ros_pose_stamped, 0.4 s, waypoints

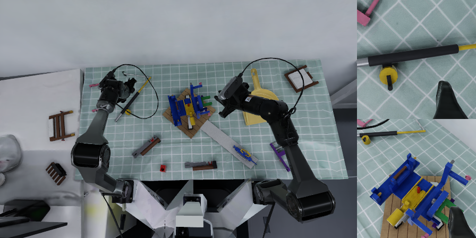R 324 -109 306, 48 60 -64, 79 -62 1, 19. L 413 285 146, 32 6 -94, 70 -69 20, 31. Camera 0 -11 1062, 30 6 -95, 1 -100 -6
right_pose: {position: {x: 0.3239, y: -0.1089, z: 0.3063}, orientation: {x: -0.814, y: -0.397, z: -0.383, w: 0.182}}
right_gripper: {position: 0.0192}
left_pose: {position: {x: 0.4130, y: 0.2845, z: 0.1464}, orientation: {x: 0.904, y: 0.392, z: 0.163, w: 0.038}}
left_gripper: {position: 0.0309}

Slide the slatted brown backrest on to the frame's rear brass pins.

right_pose: {position: {x: 0.3239, y: -0.1089, z: 0.3062}, orientation: {x: -0.814, y: -0.397, z: -0.383, w: 0.182}}
right_gripper: {position: 0.0185}
left_pose: {position: {x: 0.3854, y: 0.4443, z: 0.1138}, orientation: {x: 0.804, y: 0.581, z: 0.123, w: -0.028}}
left_gripper: {position: 0.0320}
